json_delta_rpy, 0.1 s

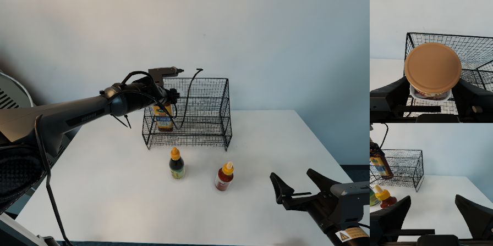R 183 -276 165, 96 9 -27, 10 -99 1, 100. L 481 116 218, 78 2 -63, 3 -100 1, 72. Camera 14 14 555, 69 2 -72, 1 -100 -2

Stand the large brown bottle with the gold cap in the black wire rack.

{"left": {"position": {"x": -0.5, "y": 0.9, "z": -5.7}, "rotation": {"roll": 0.3, "pitch": 0.7, "yaw": 0.2}, "grip": 0.32}}
